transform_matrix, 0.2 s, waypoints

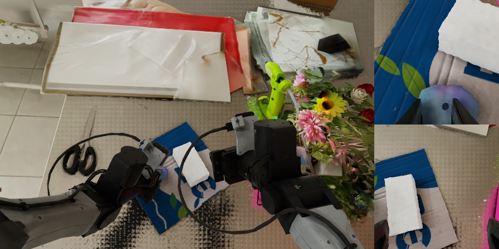R 293 -158 155, 66 21 -73, 29 -96 0, 87. L 294 14 38, 60 -44 -67, -59 -81 0, 27. Camera 10 -3 714, 53 -9 -84, -1 -100 9
right matrix: 0.694 0.295 0.656 0.293 0.212 -0.956 0.205 -0.158 0.688 -0.003 -0.726 0.155; gripper: 0.087
left matrix: 0.544 -0.587 0.600 0.294 -0.392 -0.810 -0.436 0.014 0.742 0.002 -0.670 0.038; gripper: 0.027

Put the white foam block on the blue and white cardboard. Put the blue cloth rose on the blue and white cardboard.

right matrix: 0.678 0.261 0.687 0.298 0.180 -0.965 0.190 -0.164 0.713 -0.005 -0.701 0.170; gripper: 0.088
left matrix: 0.557 -0.578 0.597 0.294 -0.389 -0.816 -0.427 0.016 0.734 0.005 -0.680 0.024; gripper: 0.023
